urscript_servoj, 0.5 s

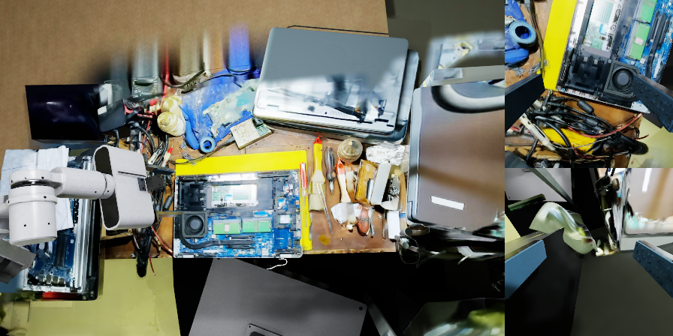R joints 43 102 53 44 -147 -98 73, 454 -388 376, -2 -2 -100, 100 3 -2, 94. L joints -137 -59 142 -109 -61 91 -5, 460 295 112, 13 -32 -94, -83 -56 8, 94. Camera 482 -28 889, 11 20 -97, 30 -94 -16
servoj([0.7480, 1.7809, 0.9206, 0.7671, -2.5611, -1.7157, 1.2743]) # right
rq_move(0) # right
servoj([-2.3856, -1.0313, 2.4730, -1.9073, -1.0586, 1.5948, -0.0808]) # left
rq_move(0) # left

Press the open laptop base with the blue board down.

servoj([0.7472, 1.7752, 0.9192, 0.7588, -2.5633, -1.7207, 1.2722]) # right
servoj([-2.3081, -0.9437, 2.6731, -1.9520, -1.0166, 1.1320, 0.0504]) # left
